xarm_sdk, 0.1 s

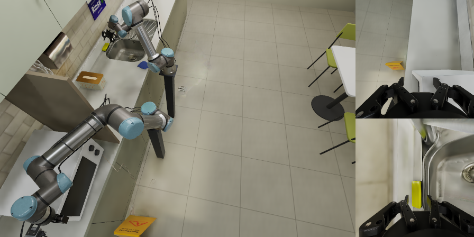R 714 -497 82, 53 1 -85, -85 -1 -53, 58. L 239 1078 295, 15 18 -97, 98 8 16, 88. Camera -353 928 1293, 10 -47 -87, -98 -21 0
right.set_servo_cartesian([714.3, -497.2, 81.9, -148.0, 0.1, -89.1])
right.set_gripper_position(565)
left.set_servo_cartesian([238.6, 1078.0, 294.8, 170.5, -9.7, 96.4])
left.set_gripper_position(849)

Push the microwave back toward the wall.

right.set_servo_cartesian([714.4, -497.3, 81.8, -148.0, 0.0, -89.3])
left.set_servo_cartesian([246.3, 1079.1, 293.8, 170.6, -9.7, 96.5])
left.set_gripper_position(850)
